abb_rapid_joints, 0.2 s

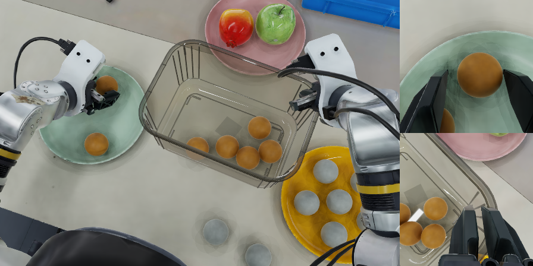R joints -72 -43 36 17 36 72 35, 397 -102 118, 43 40 -81, 67 -74 -1, 7. L joints -21 48 -2 -3 -38 61 -14, 346 236 31, 66 -17 -73, -29 -96 -4, 51. Camera 68 -43 695, 35 12 -93, 33 -94 0
T_ROB_R: MoveAbsJ [-72.1,-43.3,35.8,17.3,36.3,72.3,34.8], vmax, fine, tool0;
T_ROB_R: g_MoveTo 6.7;
T_ROB_L: MoveAbsJ [-21.3,48.4,-2.4,-3.2,-37.9,60.9,-13.8], vmax, fine, tool0;
T_ROB_L: g_MoveTo 50.6;

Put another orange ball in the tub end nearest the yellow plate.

T_ROB_R: g_MoveTo 0.0;
T_ROB_L: MoveAbsJ [-22.1,47.1,-3.9,-0.3,-36.7,57.8,-14.9], vmax, fine, tool0;
T_ROB_L: g_MoveTo 51.6;
